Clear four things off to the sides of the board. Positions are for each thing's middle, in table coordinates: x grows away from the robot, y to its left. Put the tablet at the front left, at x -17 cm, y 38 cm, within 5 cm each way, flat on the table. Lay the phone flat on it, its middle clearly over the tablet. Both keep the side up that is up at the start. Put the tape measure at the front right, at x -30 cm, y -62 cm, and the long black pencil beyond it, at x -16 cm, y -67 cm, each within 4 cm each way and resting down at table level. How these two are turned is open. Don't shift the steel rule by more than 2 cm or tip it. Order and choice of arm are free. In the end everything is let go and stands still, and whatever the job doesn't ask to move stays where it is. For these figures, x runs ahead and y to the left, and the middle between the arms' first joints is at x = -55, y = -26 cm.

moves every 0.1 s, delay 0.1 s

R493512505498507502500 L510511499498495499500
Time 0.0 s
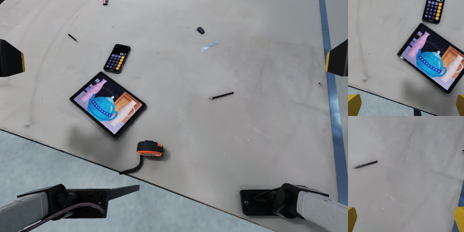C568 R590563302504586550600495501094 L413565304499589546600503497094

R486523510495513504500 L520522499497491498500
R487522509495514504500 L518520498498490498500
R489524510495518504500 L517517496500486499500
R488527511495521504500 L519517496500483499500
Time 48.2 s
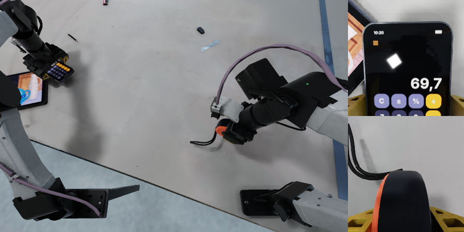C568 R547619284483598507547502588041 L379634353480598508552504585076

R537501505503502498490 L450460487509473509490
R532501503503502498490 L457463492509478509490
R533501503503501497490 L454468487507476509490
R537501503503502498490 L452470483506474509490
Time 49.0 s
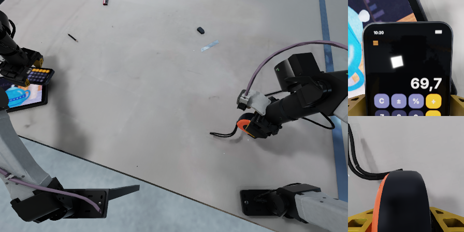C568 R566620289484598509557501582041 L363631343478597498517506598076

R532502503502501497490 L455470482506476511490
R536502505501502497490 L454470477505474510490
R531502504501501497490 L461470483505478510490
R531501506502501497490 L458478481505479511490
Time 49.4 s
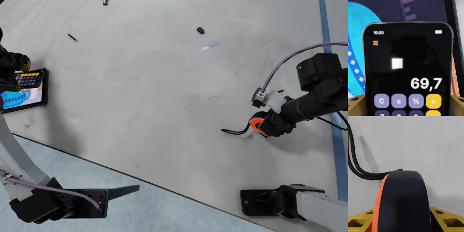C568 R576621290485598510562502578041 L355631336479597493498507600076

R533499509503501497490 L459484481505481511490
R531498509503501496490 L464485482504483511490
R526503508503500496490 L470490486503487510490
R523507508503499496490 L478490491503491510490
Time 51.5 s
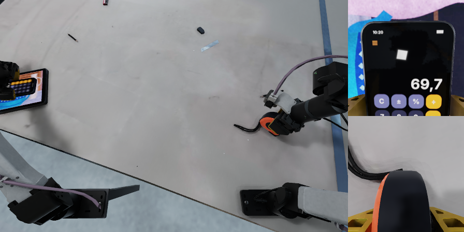C568 R590631294486598511565501576041 L346636331475597492481503598076

R504501496 L487500494500495505490
R505501497 L487500494500495505490
R504501497 L487501494500495506490
R504501497 L487500494500495506490
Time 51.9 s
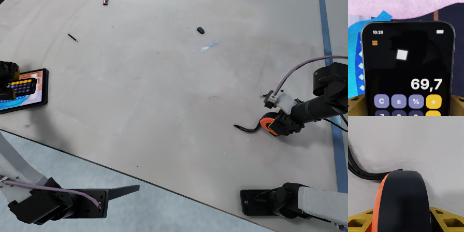C568 R590631294486598512564500577041 L346636331475597492481503598076

R503501498 L487500494500495505490
R503501498 L487500494500495505490
R503501498 L487500494500495505490
R503501498 L487500494500495505490
R503501498 L487500494500495505490
R502501499 L487500494500495505490
R502501499 L487500494500495505490
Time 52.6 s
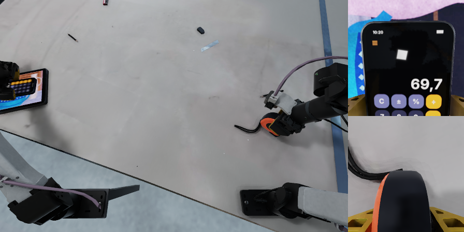C568 R591631293487598512564500577041 L346636331475597492481503598076

L487500494500495505490
L487500494500495505490
L487500494500495505490
L487500494500495505490
L487500494500495505490
L487500494500495505490
L487500494500495505490
L487500494500495505490
R501500500500501499540 L487500494500495505519
R501501499500501499540 L487500494500495505519
R497499502501500502526 L487501494500495505512
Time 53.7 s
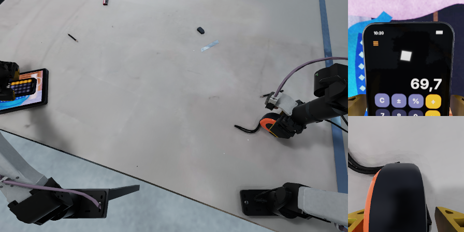C568 R593632292491599510565498576067 L346636331475597492481503598087

R500500500500500500500 L500500500500500500500
R500500500 L500500500
hold
R496500501 L496500500
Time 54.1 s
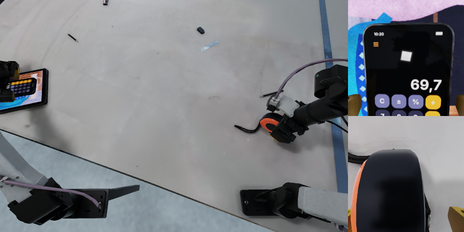C568 R595632291495600508566497575082 L346636331475596492481503598093

R494499502501499503500 L497500500
R493499503501499503500 L497500500
R493499503501499503500 L497500499
R494499503501499503500 L497500499
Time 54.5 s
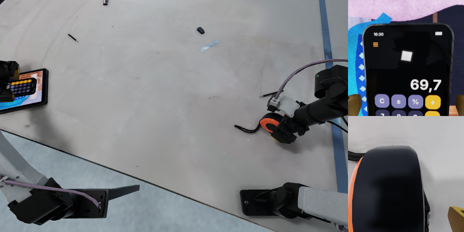C568 R596632291496600508566497575082 L346636331475597492481504598093

R495499502501499503500 L498500499
R496499502
R497499502
hold
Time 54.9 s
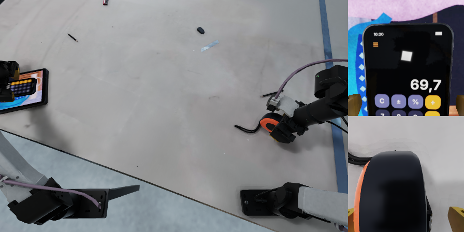C568 R595632291494599509566498575082 L346636331475597492481504598093

hold
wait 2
R501482501 L497478503505500504500
R501465501 L495456506509500507500
R502448507503500498500 L495437507513499509500
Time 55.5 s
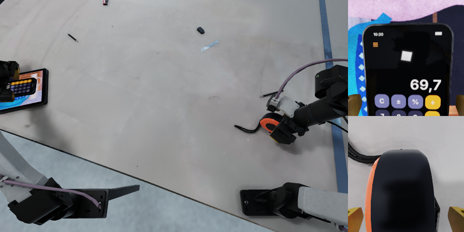C568 R594632290492599507566500575082 L346636331475596492482504598093

R504439511507500497500 L494417508516499511500
R504457510507500497500 L492420507515499511500
R503470508505500498500 L492432506512498511500
R502478504 L494450503509498508500
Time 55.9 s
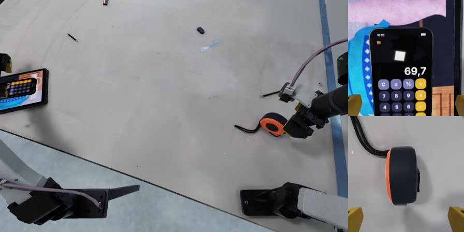C568 R594615291492599507566500575082 L346627333473596500483496598093

R502478505503500499500 L494460502507498507500
R502481506503500498500 L494460502507498507500
R501483504503500499500 L494460502507498507500
R501484504503500499500 L494461502507498507500
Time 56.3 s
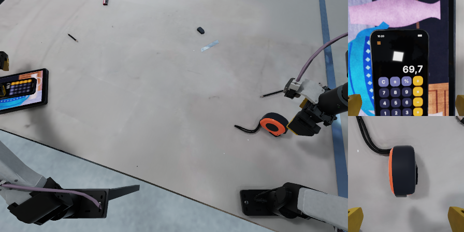C568 R594610291492599507566500575082 L346625333472596501483494598093

R501485503503500499500 L494465502506498507500
R501485503503500499500 L495476501504498505500
R501484503503500499500 L497489500502499503500
R502486504503500499500
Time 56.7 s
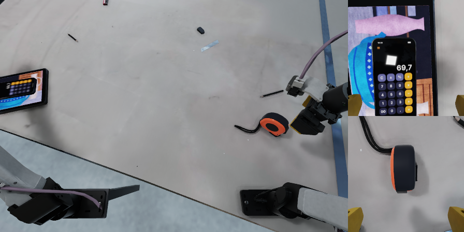C568 R594608291492599507566500575082 L344616334467594507483487598093

R501490504503500499500 L500503499
R501493503503500499500 L500504499
R501494502 L500504499
R501494502 L500504499
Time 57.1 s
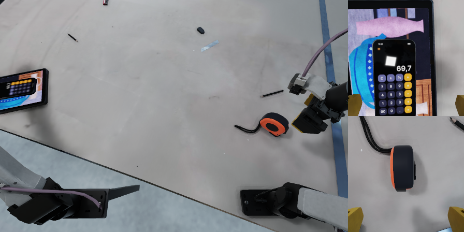C568 R595606291493599507566499575082 L344615334466594507482487598093

R501494502 L501504499
R501494502 L501502499
R501494502
R501496501
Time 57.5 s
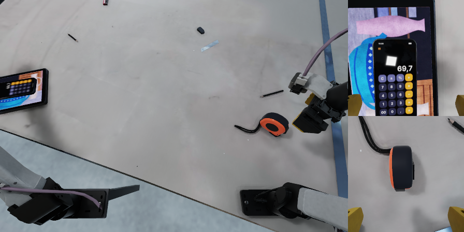C568 R595605292493599509566498575082 L344616334466594506482487598093

hold
hold
hold
hold
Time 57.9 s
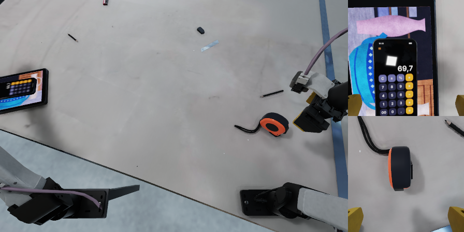C568 R595605292493599510566497575082 L344616334466594506482487598093

hold
hold
hold
hold
